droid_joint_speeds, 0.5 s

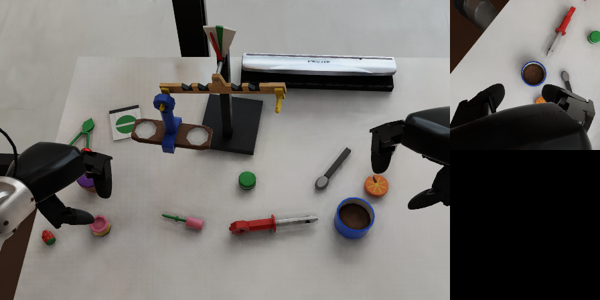R joints -40 -83 53 10 10 -19 13, 281 -224 120, -24 34 -91, 83 56 0, 48, tips -15 48 127, -16 105 125, -48 37 56. L joints -18 58 -23 5 17 -8 -15, 291 172 62, -24 -48 -84, 87 -50 3, 27, tips 22 68 122, 25 102 127, 51 42 48. Camera -3 -26 708, 50 2 -87, -2 -100 -4

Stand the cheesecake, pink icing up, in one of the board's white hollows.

[0.00, 0.00, 0.00, 0.00, 0.00, 0.00, 0.00, 0.44, 0.000, 0.000, 0.000, 0.000, 0.000, 0.000, 0.000, 0.000, 0.000, 0.03, 0.02, -0.03, 0.02, 0.06, -0.06, 0.03, 0.65, 0.000, 0.000, 0.000, 0.000, 0.000, 0.000, 0.000, 0.000, 0.000]
